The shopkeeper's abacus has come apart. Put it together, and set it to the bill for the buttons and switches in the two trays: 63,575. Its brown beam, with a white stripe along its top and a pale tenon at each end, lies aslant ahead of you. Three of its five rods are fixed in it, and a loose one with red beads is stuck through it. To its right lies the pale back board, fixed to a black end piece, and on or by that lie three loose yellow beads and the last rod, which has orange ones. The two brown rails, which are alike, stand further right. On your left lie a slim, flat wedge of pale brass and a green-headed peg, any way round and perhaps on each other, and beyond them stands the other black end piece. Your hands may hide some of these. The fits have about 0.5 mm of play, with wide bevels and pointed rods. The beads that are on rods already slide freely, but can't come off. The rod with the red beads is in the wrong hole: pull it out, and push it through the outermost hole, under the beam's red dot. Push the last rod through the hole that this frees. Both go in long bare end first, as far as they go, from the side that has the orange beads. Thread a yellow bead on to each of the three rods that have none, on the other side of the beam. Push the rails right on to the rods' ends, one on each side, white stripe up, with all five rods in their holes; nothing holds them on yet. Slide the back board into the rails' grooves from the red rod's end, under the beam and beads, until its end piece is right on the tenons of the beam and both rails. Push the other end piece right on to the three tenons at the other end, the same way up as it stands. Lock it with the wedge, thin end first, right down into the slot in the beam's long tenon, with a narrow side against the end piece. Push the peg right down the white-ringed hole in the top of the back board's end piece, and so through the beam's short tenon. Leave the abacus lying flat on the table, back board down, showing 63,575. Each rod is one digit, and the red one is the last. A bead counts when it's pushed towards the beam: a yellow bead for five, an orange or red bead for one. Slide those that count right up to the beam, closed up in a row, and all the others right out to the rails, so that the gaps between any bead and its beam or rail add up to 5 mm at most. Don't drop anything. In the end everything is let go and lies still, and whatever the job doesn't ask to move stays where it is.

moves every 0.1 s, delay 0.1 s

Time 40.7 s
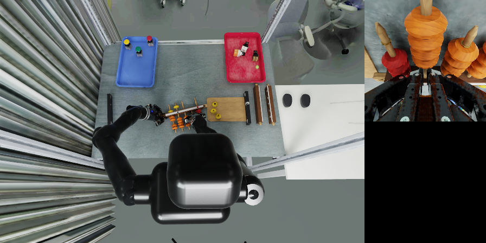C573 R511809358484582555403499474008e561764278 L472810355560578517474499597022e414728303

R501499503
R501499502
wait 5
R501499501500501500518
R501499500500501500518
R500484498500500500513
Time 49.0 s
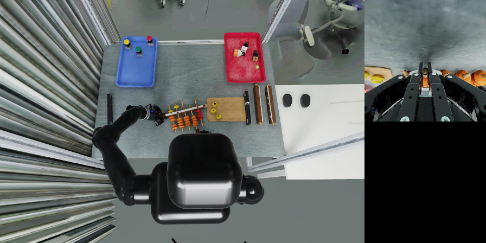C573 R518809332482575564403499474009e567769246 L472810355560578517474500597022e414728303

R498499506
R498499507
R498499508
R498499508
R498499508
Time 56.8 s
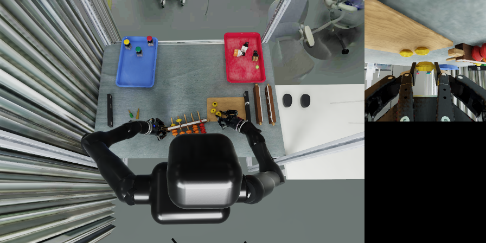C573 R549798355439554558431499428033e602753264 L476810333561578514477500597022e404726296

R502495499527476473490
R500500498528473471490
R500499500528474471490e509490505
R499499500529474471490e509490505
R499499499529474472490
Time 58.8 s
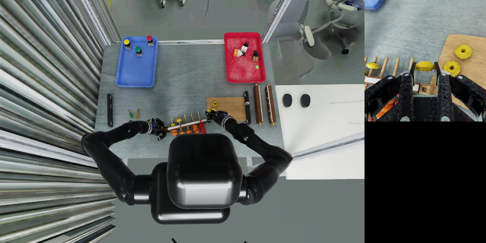C573 R534797357453567558588531536033e604743282 L476810333561578514477500597022e404726296

R463499505496502494490
R464498505496502494490e467511520
R466498505497503493490e465509520
R463499505496503494490
R464499505496502494490
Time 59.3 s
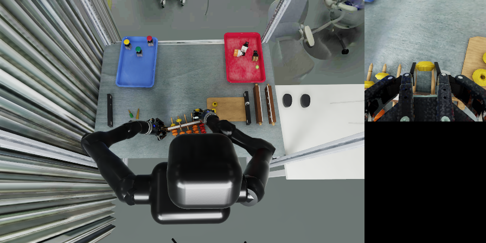C573 R515797359467578553594521528033e586747294 L476810333561578514477500597022e404726296

R465498506497503494490
R465500505497503494490
R469500504497502494490
R482508503498501496490e474507500
R492514502e484513490
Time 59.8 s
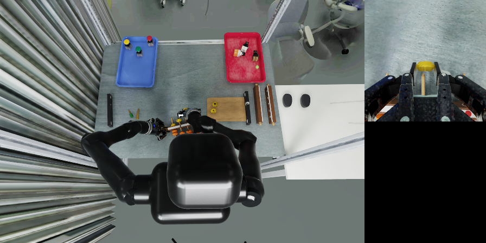C573 R500798362478583551597511524033e569747302 L476810333561578514477500597022e404726296

R497519496
R498514498
R500511499
R501509499
R500508499
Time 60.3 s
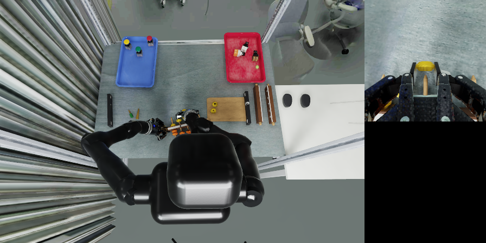C573 R500805361478584550597512523033e565751298 L476810333561578514477500597022e404726296

R499507499
R500507499e495507492
R500507499e495508491
R500507498
R500503499
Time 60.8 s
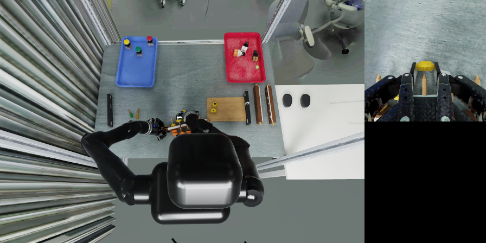C573 R499808360478584550597512523033e563753296 L476810333561578514477500597022e404726296

hold
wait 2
R500502500
R500504500
R500504500
R500503500
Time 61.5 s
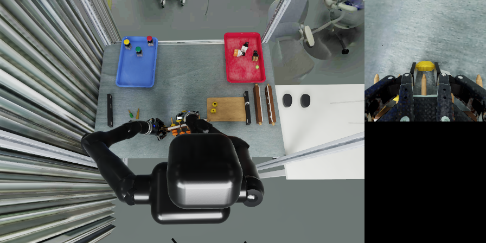C573 R499809360478584550597512523033e563753296 L476810333561578514477500597022e404726296

R500504499
R500500500
R500500500
hold
hold
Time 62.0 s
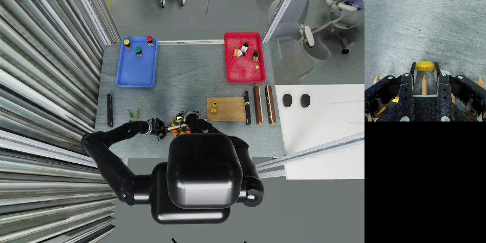C573 R499809361478584550597512523033e563753296 L476810333561578514477500597022e404726296

hold
R501499498
R503497496
R503498495
R503501495
R502502494
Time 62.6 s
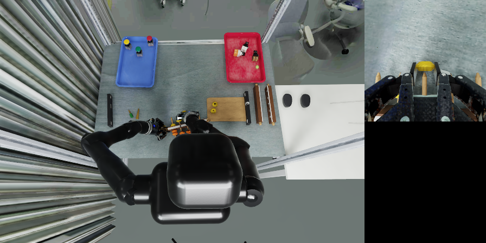C573 R500809359478584550597512523033e564754295 L476810333561578514477500597022e404726296

R502502494
R503501492
R503501491e503508489
R503501492e502508488
R502503491
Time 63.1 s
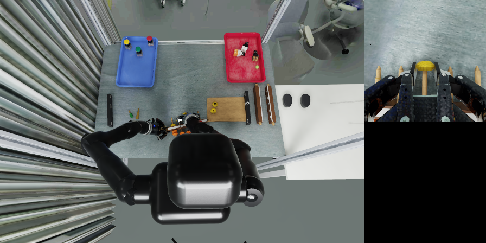C573 R500808356478583551597512523033e565756293 L476810333561578514477500597022e404726296

R503502492
R503502492
R503502493
R502502495
R501502497e499504494
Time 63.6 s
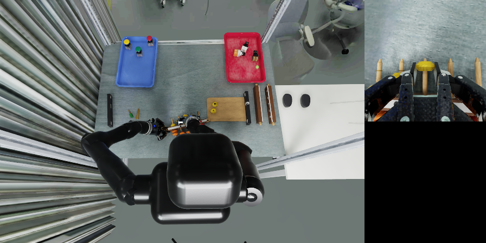C573 R501808353478583551597512523033e567757290 L476810333561578514477500597022e404726296

R501502498e499504494
R501502498
R501502499
R501502499
R501502499
R501502499
R501502499499500500514
R501502499499500500507
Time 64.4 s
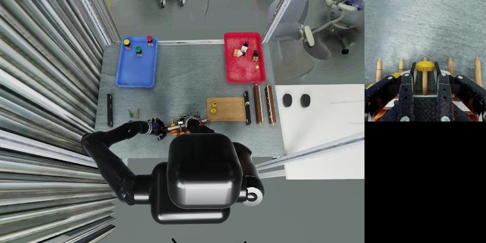C573 R501809353478584550597512523034e566758289 L476810333561578514477500597022e404726296

R501501499500500500505
R500498501
R500498501
hold
R499493501
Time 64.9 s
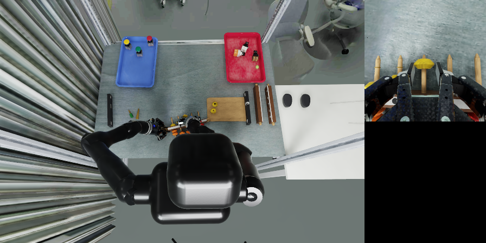C573 R502809352478584550597512523040e567758289 L476810333561578514477500597022e404726296

R500487501
R502469502
R503454502
R515466508507501502500e515502492
R529485511511501504500e520513473
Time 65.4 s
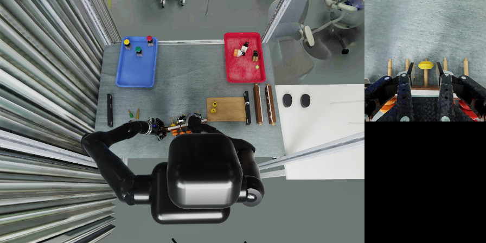C573 R504793355477580555596512524040e572755291 L476810333561578514477500597022e404726296

R531503501506502504500
R531502505507502503500
R533502507509502503500
R537503507509503504500e521506471
R523504502505502502500e511505479
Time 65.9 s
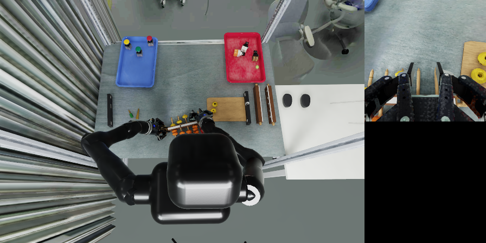C573 R520793359473569567596516523040e582759279 L476810333561578514477500597022e404726296

R524505502505502502500
R529501507509501504500
R538504507509502503500
R524505503505502501500
R524504504505502502500
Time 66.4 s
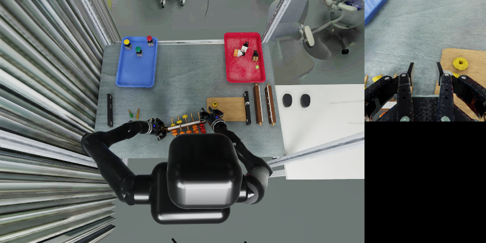C573 R533794361471558576596517523040e590759270 L476810333561578514477500597022e404726296

R526501506508501503500
R531505505507502502500
R523504504505501502500
R515503502
R506501500494512519500
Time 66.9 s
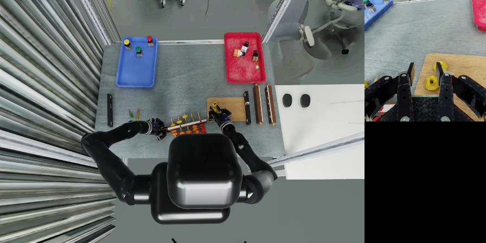C573 R545795364470548583595519523040e592760264 L476810333561578514477500597022e404726296

R501500500487523539500
R499501499485526544500
R500501499485526544500e454521481
R500500499484526544500e449518484
R499500499484526545500
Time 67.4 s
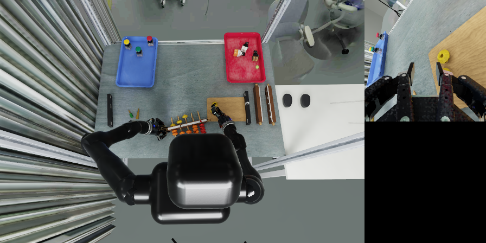C573 R545796364470549582552581471040e575767257 L476810333561578514477500597022e404726296

R499499500485526544500
R500500500485527544500
R499499500485527545500
R499499501485526545500e458497508
R500497502485526544500e481498507
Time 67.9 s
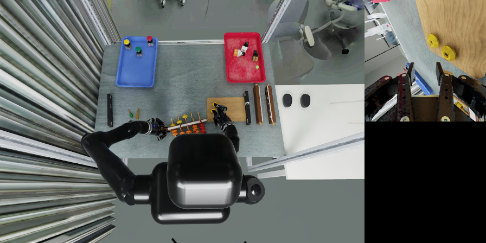C573 R543796364470548582458570443040e552770255 L476810333561578514477500597022e404726296

R501499501484525543500
R500500500484526545500
R500501500482528549500
R494503494487515535500
R490503491494502518500
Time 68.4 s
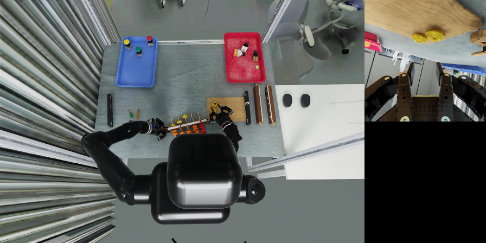C573 R542795363467547582409507459040e549769256 L476810333561578514477500597022e404726296

R493503492499496505500e525503491
R496501495500496502500e530503493
R498505493499496500507
R495502495500496502507
R494501495500496502505e519500496
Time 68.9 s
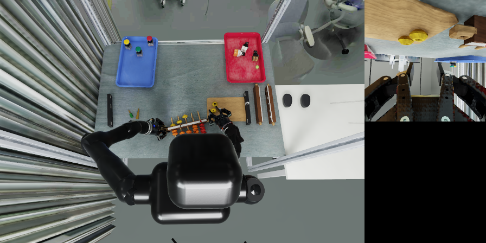C573 R540795361459546579411501454046e557770254 L476810333561578514477500597022e404726296

R495501495500496502500e524500496
R496503493500496501500
R496502495500497501500
R497501498e511499499
Re510499500
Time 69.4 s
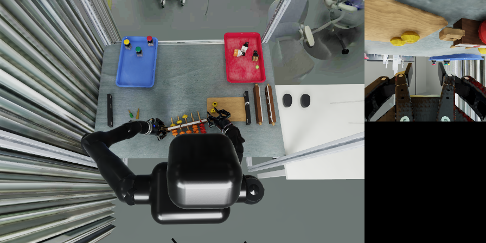C573 R538795359454544577414498449047e562770253 L476810333561578514477500597022e404726296

hold
hold
hold
R505509506
R510517510
R510513509
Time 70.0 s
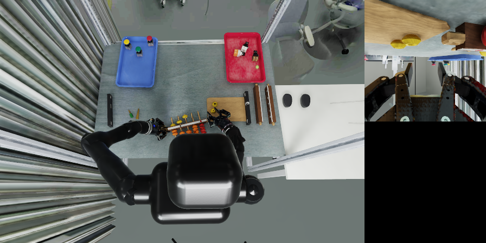C573 R540799360453544577414498449047e566769254 L476810333561578514477500597022e404726296

R508510507e514497508
R507511507e515497508
R506512505
R504507504
R502506503
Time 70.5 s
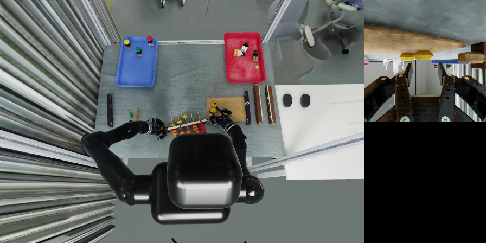C573 R543805363453544577414498449047e570768258 L476810333561578514477500597022e404726296

R501506502
R501506501
R501506500
R501506500e508498502
R501506501e508498502
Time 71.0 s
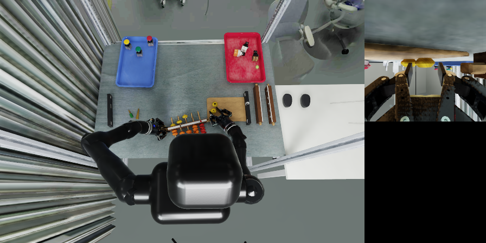C573 R543807364453544577414498449047e570768259 L476810333561578514477500597022e404726296

R501504500
R500504499
R500503498499500499460
R500503498499500499460
R500501500500500500466
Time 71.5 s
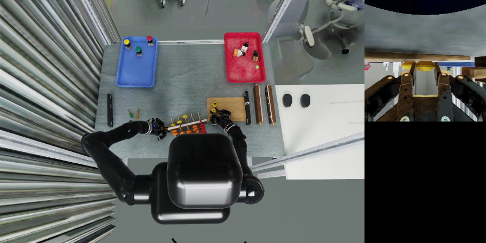C573 R543809364454544577414499449033e572768260 L476810333561578514477500597022e404726296

R500501500500500500467
R500501500500500499467
R500501500500500499467
hold
hold
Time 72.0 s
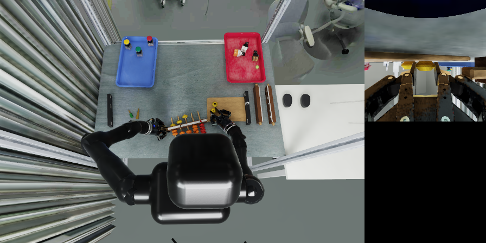C573 R543809364454544577414499449033e572768259 L476810333561578514477500597022e404726296

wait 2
R500486499
R500472499
R501464501
R501464501
R500478501511490482490
R500492501522479464490
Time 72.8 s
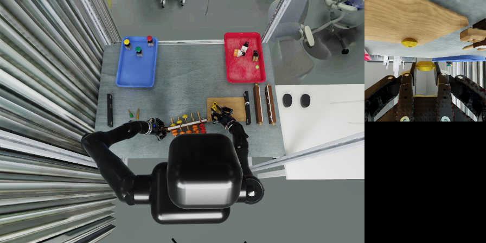C573 R543795364455545577418513445033e576767259 L476810333561578514477500597022e404726296

R499498499524476460490
R499498499523476460490
R498498500523476460490
R498497501524476460490
R498497500523476459490
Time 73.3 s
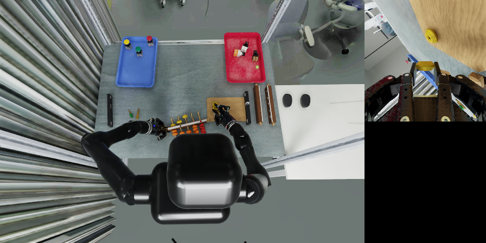C573 R544796364456545578476578442033e590761261 L476810333561578514477500597022e404726296

R498497500523476459490
R498497500524475460490e518485512
R499499500523475460490e515486512
R499500500522477460490
R499498500523477460490
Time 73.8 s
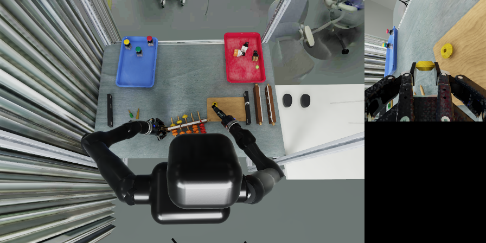C573 R544796364456544578567574496033e601752269 L476810333561578514477500597022e404726296

R499498500523476460490
R500499501523477459490
R486499502506487474490
R472500501489497488490
R461495501487499493490
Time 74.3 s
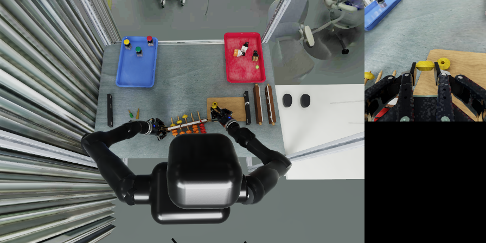C573 R542797364459552575591526532033e604746278 L476810333561578514477500597022e404726296

R462496501487500493490e475506525
R461496501487499493490e471504527
R461496501487500493490
R463496502487500492490
R462496502487500492490
